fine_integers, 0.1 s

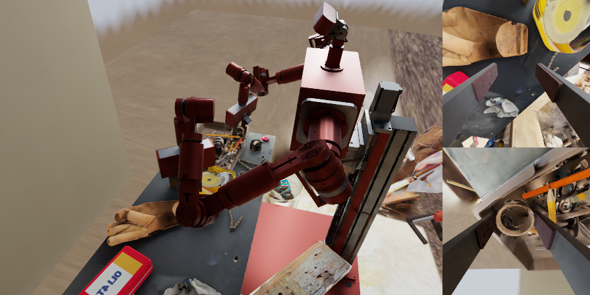R 325 -200 37, 10 -17 -98, 45 89 -11, 52. L 366 319 157, -1 0 -100, -82 -57 1, 59. Camera 86 934 865, 21 -75 -63, -96 -27 -1
32496,-19975,3741,6806,29136,-2178,5226,36616,31861,15719,27830,-14473,-202,5911

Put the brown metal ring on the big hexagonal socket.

32228,-19571,5915,6975,28584,814,3831,36616,31880,15720,27834,-14470,-205,5964
